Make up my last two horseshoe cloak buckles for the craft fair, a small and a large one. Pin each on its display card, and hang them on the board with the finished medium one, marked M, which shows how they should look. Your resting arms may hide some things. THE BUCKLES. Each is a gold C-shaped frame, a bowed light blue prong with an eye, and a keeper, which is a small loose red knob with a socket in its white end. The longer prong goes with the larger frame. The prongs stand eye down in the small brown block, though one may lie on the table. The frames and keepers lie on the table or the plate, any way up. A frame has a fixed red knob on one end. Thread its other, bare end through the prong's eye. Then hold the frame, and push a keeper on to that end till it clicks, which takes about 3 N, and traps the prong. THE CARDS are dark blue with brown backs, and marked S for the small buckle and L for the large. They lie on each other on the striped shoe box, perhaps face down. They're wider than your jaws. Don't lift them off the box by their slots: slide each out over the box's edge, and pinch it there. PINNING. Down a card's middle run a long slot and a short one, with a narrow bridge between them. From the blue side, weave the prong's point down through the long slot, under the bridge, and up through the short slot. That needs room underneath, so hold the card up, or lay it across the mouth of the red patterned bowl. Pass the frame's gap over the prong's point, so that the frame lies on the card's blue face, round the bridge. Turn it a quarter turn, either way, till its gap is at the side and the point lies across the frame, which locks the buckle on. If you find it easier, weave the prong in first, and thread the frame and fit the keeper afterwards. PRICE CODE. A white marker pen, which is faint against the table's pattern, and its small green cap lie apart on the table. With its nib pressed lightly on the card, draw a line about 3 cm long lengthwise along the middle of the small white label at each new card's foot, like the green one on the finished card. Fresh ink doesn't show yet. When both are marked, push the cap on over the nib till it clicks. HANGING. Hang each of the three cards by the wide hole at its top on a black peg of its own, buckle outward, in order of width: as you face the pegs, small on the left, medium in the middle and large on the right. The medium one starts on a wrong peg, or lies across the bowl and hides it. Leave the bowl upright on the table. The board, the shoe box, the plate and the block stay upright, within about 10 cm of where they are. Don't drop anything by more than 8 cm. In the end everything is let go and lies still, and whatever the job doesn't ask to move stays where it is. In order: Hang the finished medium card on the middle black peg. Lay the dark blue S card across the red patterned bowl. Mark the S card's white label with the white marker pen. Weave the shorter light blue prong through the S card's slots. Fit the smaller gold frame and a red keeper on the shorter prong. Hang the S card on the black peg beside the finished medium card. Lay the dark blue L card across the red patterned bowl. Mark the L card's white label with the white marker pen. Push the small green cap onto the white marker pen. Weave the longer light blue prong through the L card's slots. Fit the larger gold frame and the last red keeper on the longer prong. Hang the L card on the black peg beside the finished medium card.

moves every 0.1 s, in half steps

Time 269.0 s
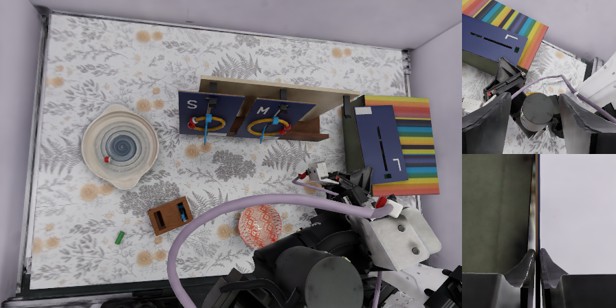C577 R619647258549507587502400507004 L571586233595511530532469410043

R499494502
R499496502
hold
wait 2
R500472503503498502497 L470500493491500488500
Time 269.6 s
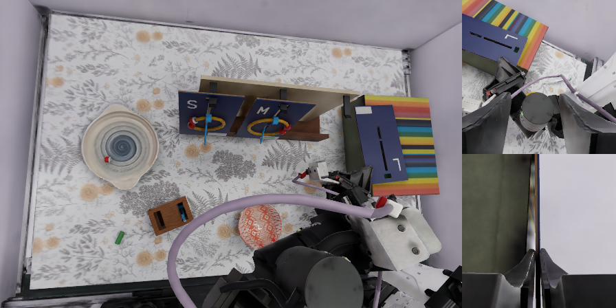C577 R619646258549506587502400506004 L571586233595511530532469410043

R500444503 L444502486485500476500
R500442503 L440500480485502474500
R498438509509492514497 L426478475487502463500
R498452513512484521497 L426458465491506456500
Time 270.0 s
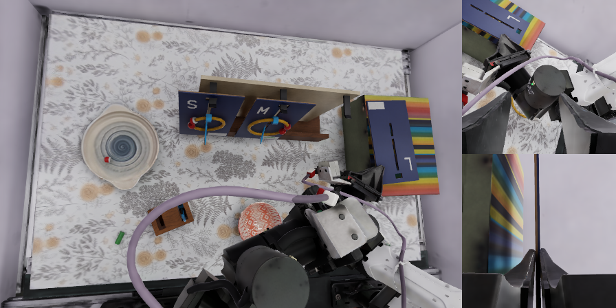C577 R620636258549504587507400501004 L562591232595506532531456416043

R498472513509484519497 L439466465491508461500
R495470514511480523497 L434468461490508460500
R490472513511478526497 L434466458489508457500
R490478513508478523497 L439478462490508463500
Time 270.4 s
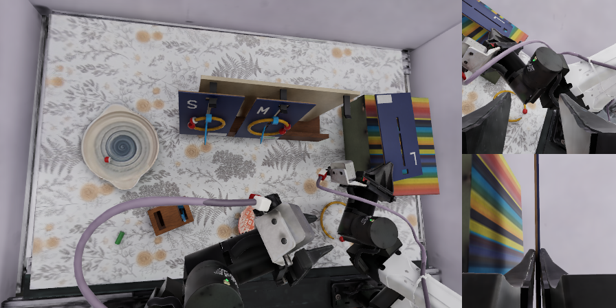C577 R620630260542503591519402495004 L551591229594492533523444420043

R490474510513478527497 L432476457489508462500
R487476510511476528497 L431470452490508460500
R486482509509478524497 L435478454489508464500
R485480506511476526497 L431480449489506464500
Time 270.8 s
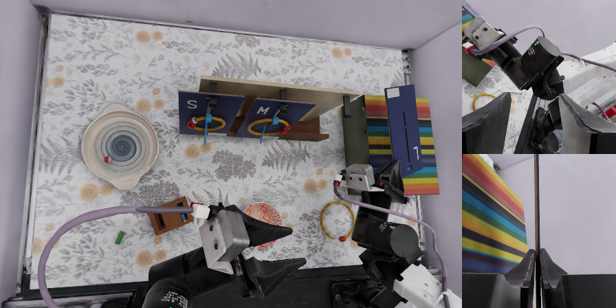C577 R620625261535502593532406490004 L542591225592481535515435425043

R484478505511474528497 L429480445487508463500
R484482505511476526497 L431490449488506466500
R480482503510474527497 L427490444486506465500
R479486502510474527497 L428490439486506465500
